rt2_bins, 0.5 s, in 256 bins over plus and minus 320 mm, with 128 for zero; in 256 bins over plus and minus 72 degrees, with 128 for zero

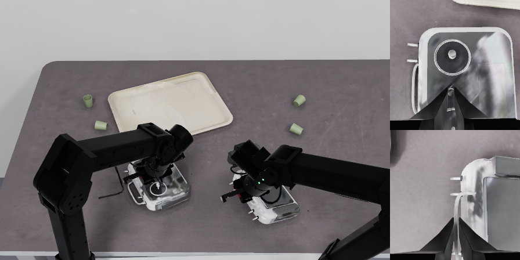R 217 -107 80, 36 18 -91, 41 -91 -2, 6. L 289 141 65, 36 21 -91, 46 -89 -2, 8. Camera -392 40 979, 68 -2 -73, -2 -100 0

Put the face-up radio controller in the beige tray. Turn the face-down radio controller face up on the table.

0 132 120 138 149 138 130 255 152 132 140 128 128 129 255
